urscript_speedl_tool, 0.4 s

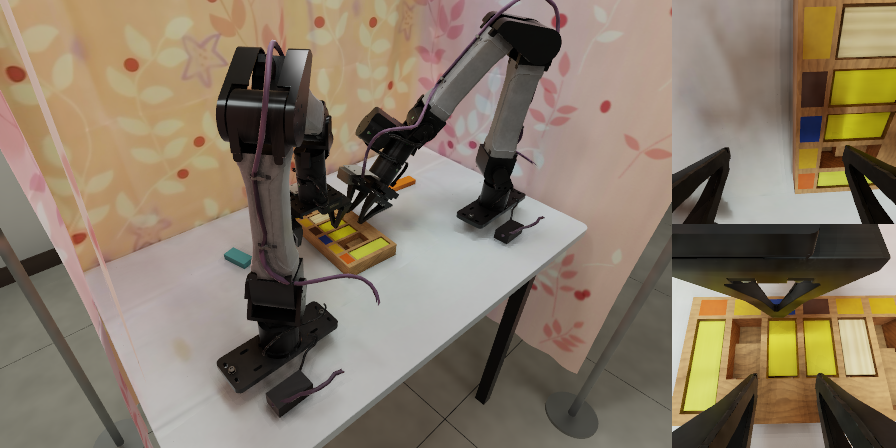R 44 543 784, -55 74 -38, -58 -1 82, 44. L -42 542 714, 4 100 2, 81 -5 59, 90. Camera 608, 0 59 81, 100 0 0

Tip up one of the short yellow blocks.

speedl(in_tool([-0.001, -0.001, 0.001, 0.00, 0.00, 0.00]), a=5) # right
rq_move(131) # right
speedl(in_tool([0.000, 0.000, 0.000, 0.00, 0.00, 0.00]), a=5) # left
rq_move(0) # left
